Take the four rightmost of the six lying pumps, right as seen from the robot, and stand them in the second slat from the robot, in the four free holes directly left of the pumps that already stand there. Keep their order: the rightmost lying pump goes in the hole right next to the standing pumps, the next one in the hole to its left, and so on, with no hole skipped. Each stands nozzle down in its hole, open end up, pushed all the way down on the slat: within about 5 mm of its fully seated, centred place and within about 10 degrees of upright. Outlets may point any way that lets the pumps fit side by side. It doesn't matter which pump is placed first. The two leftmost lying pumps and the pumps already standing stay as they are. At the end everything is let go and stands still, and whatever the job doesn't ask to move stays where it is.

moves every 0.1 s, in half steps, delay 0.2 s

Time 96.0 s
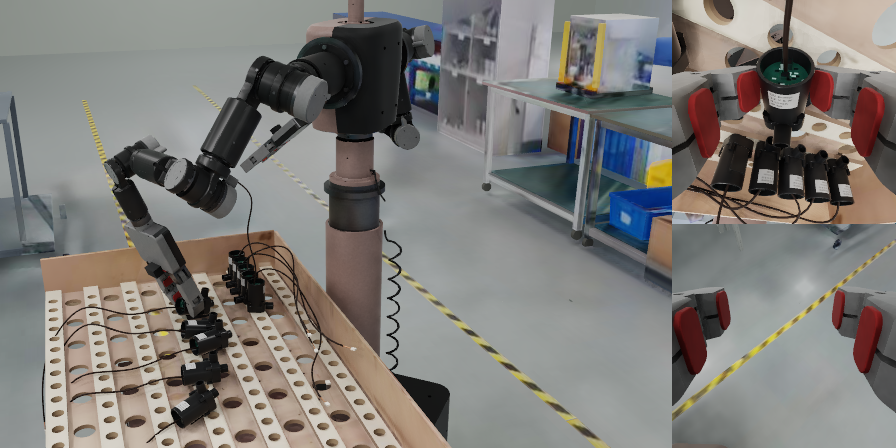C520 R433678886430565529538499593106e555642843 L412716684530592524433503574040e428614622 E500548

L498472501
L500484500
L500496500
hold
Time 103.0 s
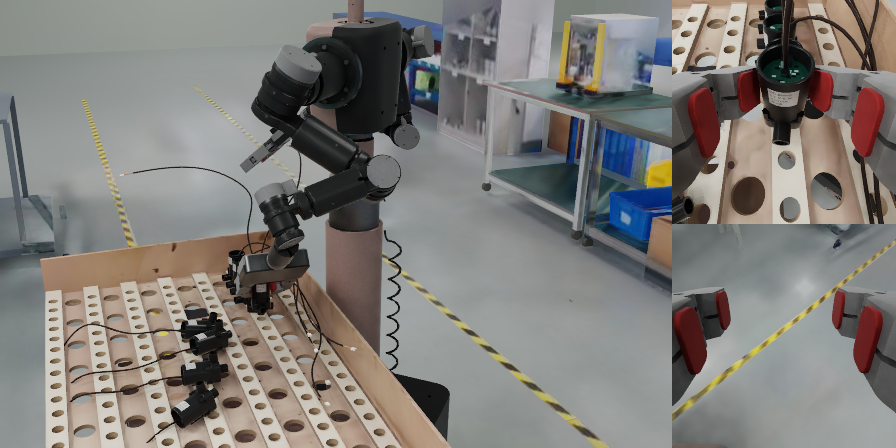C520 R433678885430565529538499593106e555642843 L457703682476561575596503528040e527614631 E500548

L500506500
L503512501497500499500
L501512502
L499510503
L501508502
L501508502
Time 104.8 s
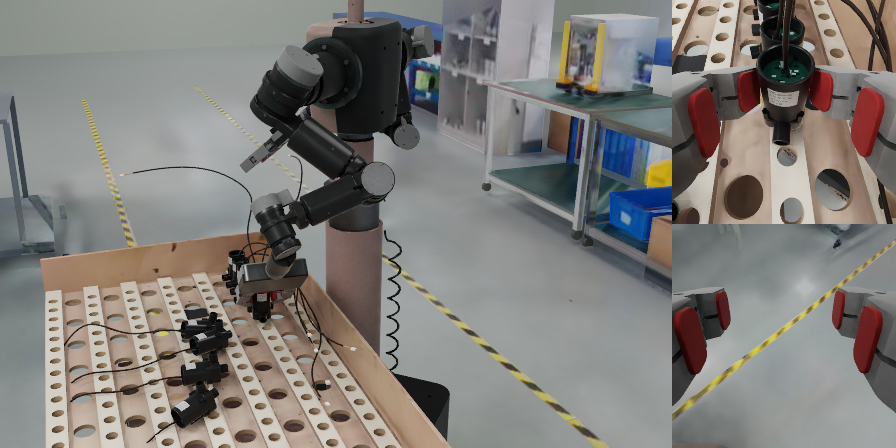C520 R432678885430565529538499593106e555642843 L457709682479562575597503525040e524618633 E500548

L498504501500508500500
L500504500500512500500
L500504500500512500500
L500504500500512500500
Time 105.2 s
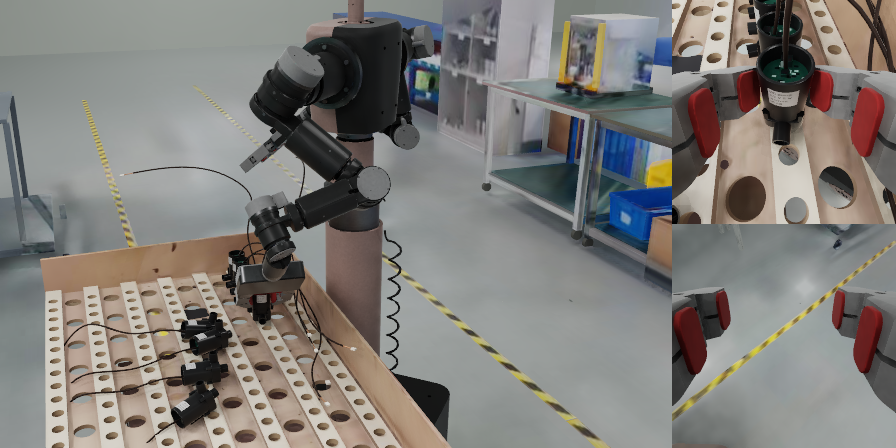C520 R432678885430565529537499593106e555642843 L457710682482562576598503521040e521621632 E500548

L500504500500512500500
L499502498500522500500
L499502498499532498500
L499500498500534500500
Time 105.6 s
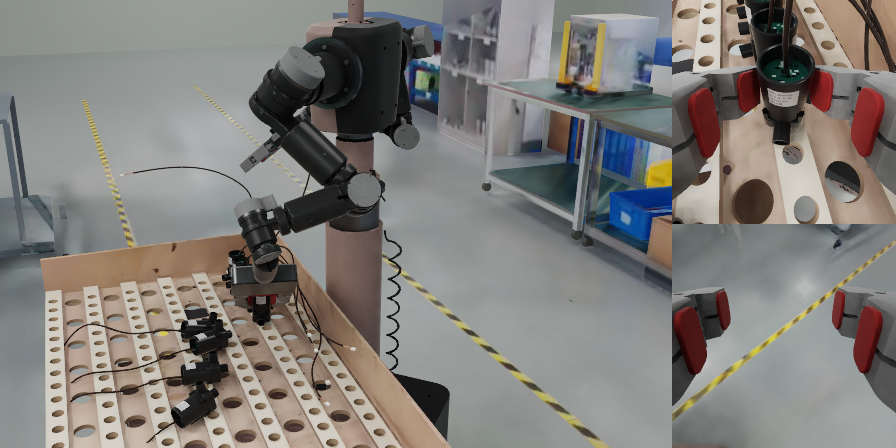C520 R432678885430565529537499593106e555642843 L457711682490562578599503511040e516623626 E500548

L499500498500534500500
L497500499498520501500
hold
hold
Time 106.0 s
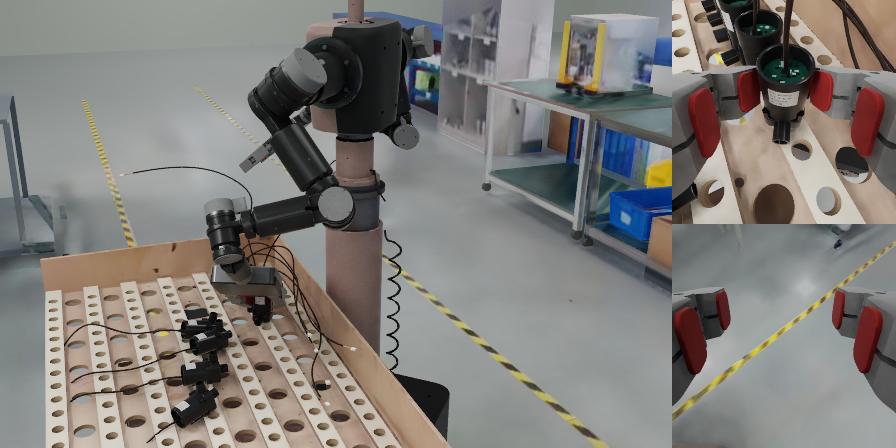C520 R432678885430565529537499593106e555642843 L457711682508562578599503488040e503627618 E500548

hold
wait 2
L500500500500500500531
L500500500500500500531
L500500500500500500509
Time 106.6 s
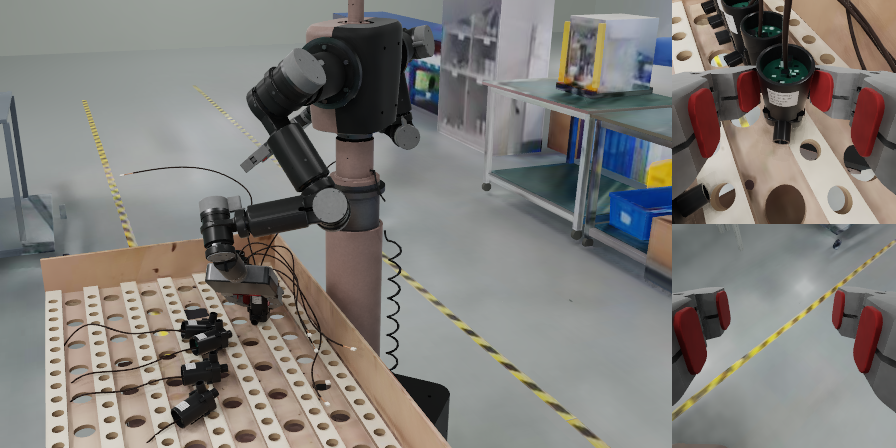C520 R433678886430565529538499593106e555642843 L456711682509562578599503486049e501627617 E500548

hold
L500500500500500500505
hold
hold
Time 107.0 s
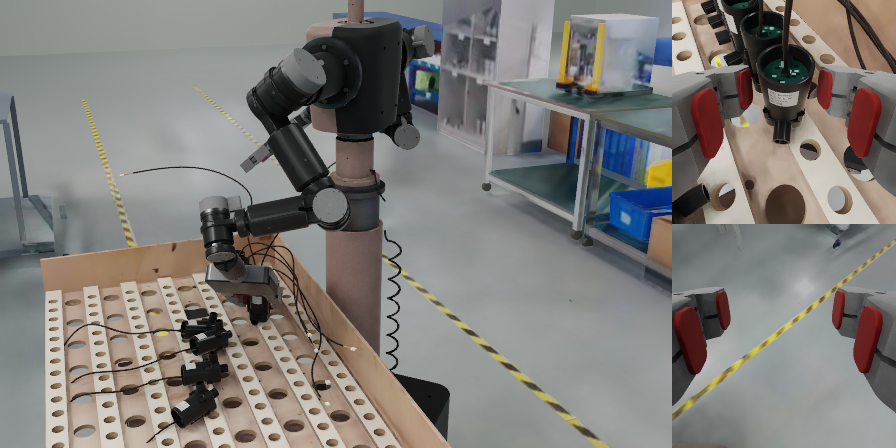C520 R433678886430565529538499593106e555642843 L456711682509562578599503486067e501627617 E500548

hold
hold
hold
hold
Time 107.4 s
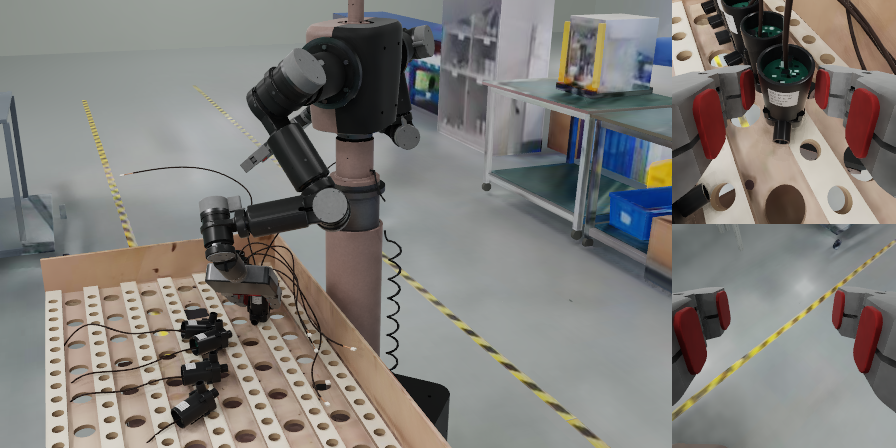C520 R433678886430565529538499593106e555642843 L456711682509562578599503486066e501627617 E500548

hold
hold
hold
hold
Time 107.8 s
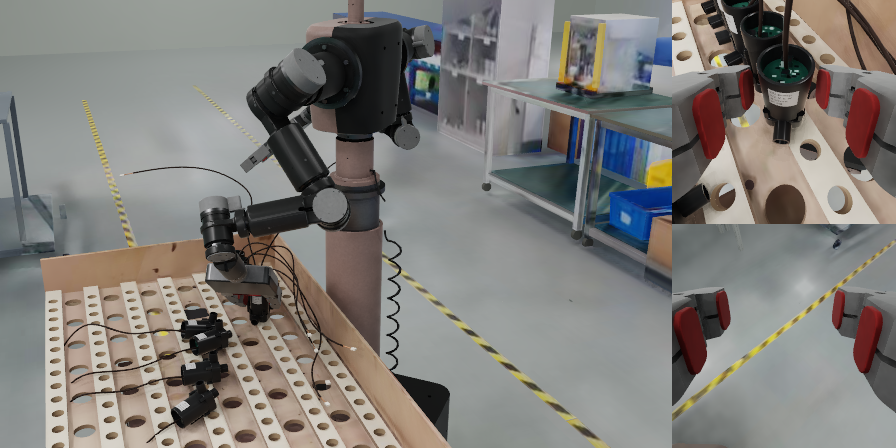C520 R433678886430565529538499593106e555642843 L456711682509562578599503486068e501627617 E500548

hold
hold
hold
hold
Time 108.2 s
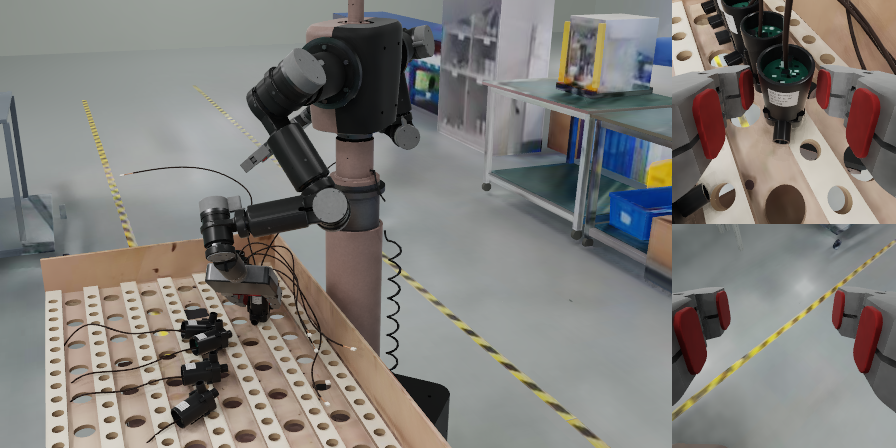C520 R433678886430565529538499593106e555642843 L456711682509562578599503486066e501627617 E500548

hold
hold
hold
hold
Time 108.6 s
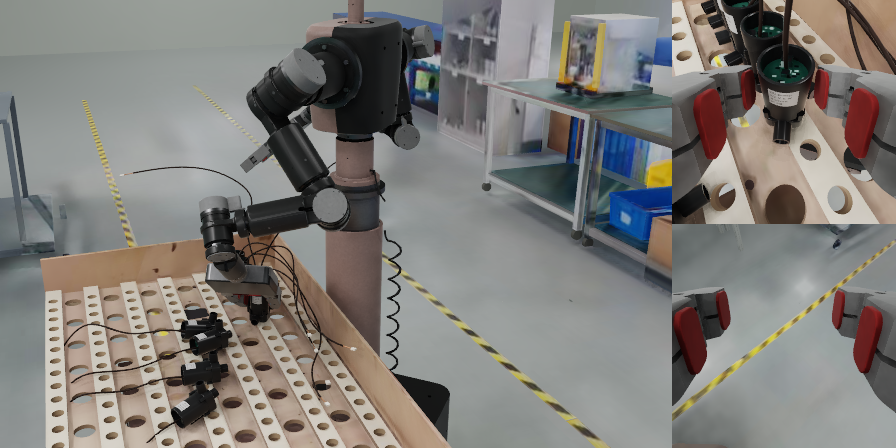C520 R433678886430565529538499593106e555642843 L456711682509562578599503486066e501627617 E500548

hold
hold
hold
hold
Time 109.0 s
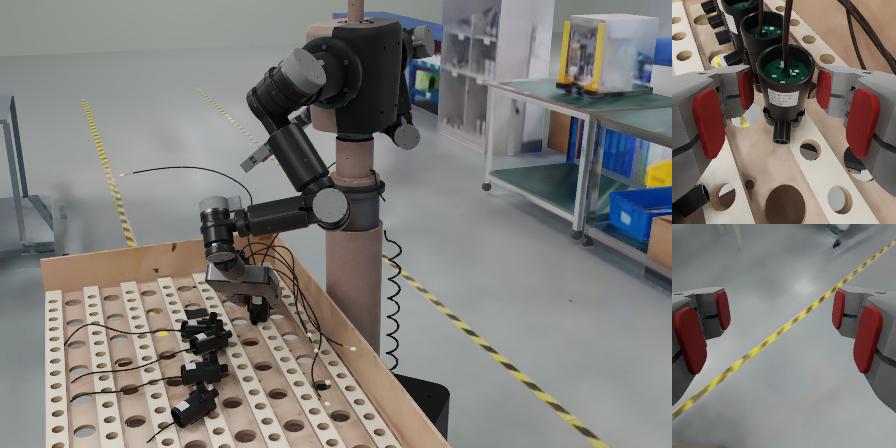C520 R433678886430565529538499593106e555642843 L456711682509562578599503486068e501627617 E500548

hold
hold
hold
hold
